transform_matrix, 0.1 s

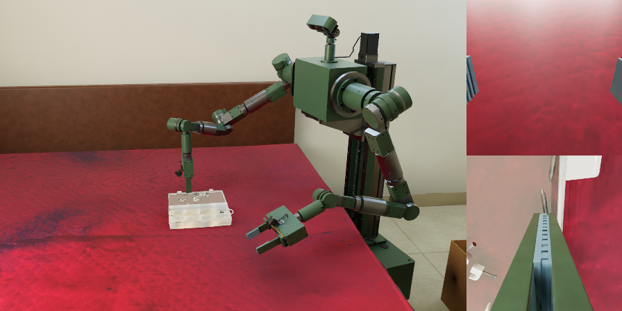R 524 -226 25, 2 8 -100, -19 -98 -8, 0. L 464 391 91, 93 -1 -38, -1 -100 1, 86. Camera 983 1618 874, -32 -88 -34, -94 34 0
right matrix: 0.981 -0.193 0.015 0.524 -0.193 -0.978 0.082 -0.226 -0.001 -0.084 -0.996 0.025; gripper: 0.000
left matrix: 0.376 -0.007 0.927 0.464 0.004 -1.000 -0.009 0.391 0.927 0.008 -0.376 0.091; gripper: 0.086

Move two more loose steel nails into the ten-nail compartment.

right matrix: 0.980 -0.196 0.015 0.524 -0.197 -0.977 0.081 -0.226 -0.001 -0.083 -0.997 0.019
left matrix: 0.374 -0.007 0.927 0.465 0.003 -1.000 -0.009 0.393 0.927 0.006 -0.374 0.094
